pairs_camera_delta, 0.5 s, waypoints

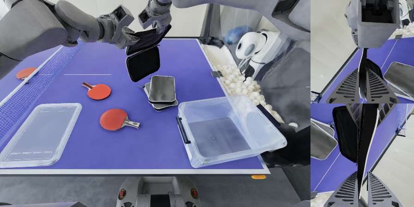R 5 -390 659, -8 -13 99, -56 -81 -16, 26. L -94 -318 599, 36 -37 86, 57 81 11, 18. Base. Head 0 48. Camera 650, 0 -66 -75

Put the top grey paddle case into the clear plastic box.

R: position x=+0 y=+4 z=+2 rotation rx=-0.6 ry=-0.1 rz=+0.1 grip=+25 | L: position x=-1 y=-2 z=-1 rotation rx=+0.2 ry=-0.1 rz=+0.0 grip=-18 | head pan=+0.0 tilt=-0.1
